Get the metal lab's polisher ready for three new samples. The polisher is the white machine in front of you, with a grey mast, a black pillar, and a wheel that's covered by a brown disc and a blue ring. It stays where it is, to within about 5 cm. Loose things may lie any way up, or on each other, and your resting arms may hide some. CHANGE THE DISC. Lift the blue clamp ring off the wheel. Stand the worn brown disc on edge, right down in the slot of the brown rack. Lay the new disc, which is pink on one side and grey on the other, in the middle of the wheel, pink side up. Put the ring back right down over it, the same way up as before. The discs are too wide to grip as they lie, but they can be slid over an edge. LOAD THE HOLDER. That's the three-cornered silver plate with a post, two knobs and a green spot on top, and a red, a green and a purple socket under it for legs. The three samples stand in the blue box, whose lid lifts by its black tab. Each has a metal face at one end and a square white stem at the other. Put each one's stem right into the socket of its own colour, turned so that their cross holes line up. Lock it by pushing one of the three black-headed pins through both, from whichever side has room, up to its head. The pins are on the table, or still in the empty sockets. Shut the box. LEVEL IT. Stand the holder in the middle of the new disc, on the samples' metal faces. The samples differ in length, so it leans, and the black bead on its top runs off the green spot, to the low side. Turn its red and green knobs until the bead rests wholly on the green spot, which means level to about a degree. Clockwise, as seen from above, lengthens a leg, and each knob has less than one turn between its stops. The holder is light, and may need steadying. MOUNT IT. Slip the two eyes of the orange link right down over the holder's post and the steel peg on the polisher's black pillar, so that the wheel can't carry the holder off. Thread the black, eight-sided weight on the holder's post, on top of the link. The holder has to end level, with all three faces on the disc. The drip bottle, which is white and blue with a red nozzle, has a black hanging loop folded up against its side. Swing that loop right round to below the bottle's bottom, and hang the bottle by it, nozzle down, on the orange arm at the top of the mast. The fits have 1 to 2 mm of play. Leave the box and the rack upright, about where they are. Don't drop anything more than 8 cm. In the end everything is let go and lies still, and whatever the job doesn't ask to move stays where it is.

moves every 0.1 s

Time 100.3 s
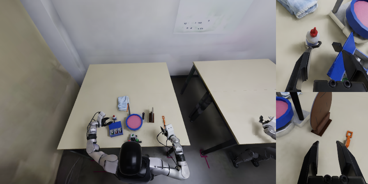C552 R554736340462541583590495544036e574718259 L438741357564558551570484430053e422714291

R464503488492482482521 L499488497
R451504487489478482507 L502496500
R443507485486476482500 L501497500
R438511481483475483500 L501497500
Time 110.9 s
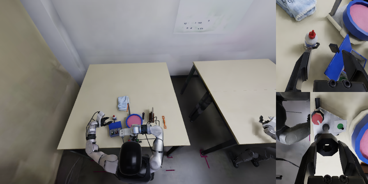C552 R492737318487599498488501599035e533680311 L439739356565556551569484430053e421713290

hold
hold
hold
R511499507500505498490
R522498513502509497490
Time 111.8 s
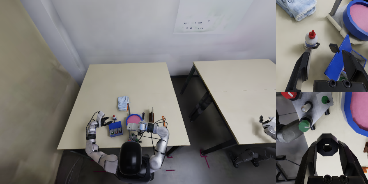C552 R509738327491600502517499599035e544681308 L439739356565556551569484430053e421713290

R564517525501527497490e534508488
R565520523500527500490
R565525515499525503490
R564528511499522504490
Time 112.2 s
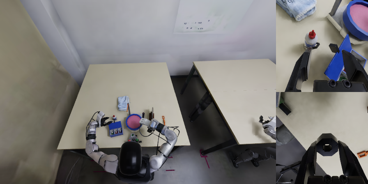C552 R532746333490599503549502587035e557685303 L439739356565556551569484430053e421713290

R564530504499518503490
R563530500500515503490
R562530494501512500490
R561529491502510499490
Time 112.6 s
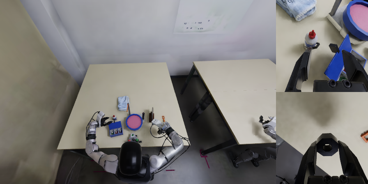C552 R554757332487599504566505575035e566691295 L439739356565556551569484430053e421713290

R541528493501505497490
R525527497501502497490
R508517501
R505507502
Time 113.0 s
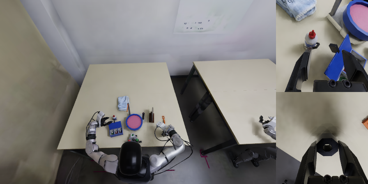C552 R562765330489599504569504572035e568694293 L439739356565556551569484430053e421713290

hold
hold
hold
R501504499
R501506500
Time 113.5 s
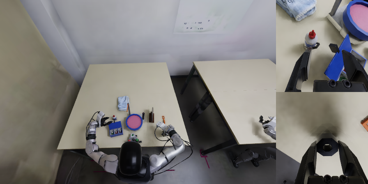C552 R562766330489599505569504572035e568695293 L439739356565556551569484430053e421713290

R501506500
R500506500
R500507500
R500507500
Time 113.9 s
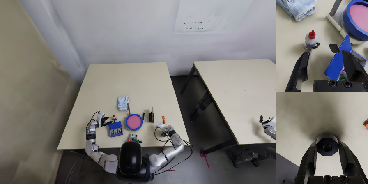C552 R562768330490599505568503573034e568696294 L439739356565556551569484430053e421713290

R500507500
R499508499
R500500500
R500500500500500500490
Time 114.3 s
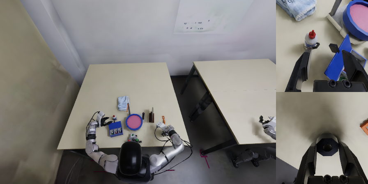C552 R562768331490599507569502572034e568696294 L439739356565556551569484430053e421713290

R500501498
hold
R500501498499500500517 L506490493497505503466
R500501498499500500517 L513480487495511507466
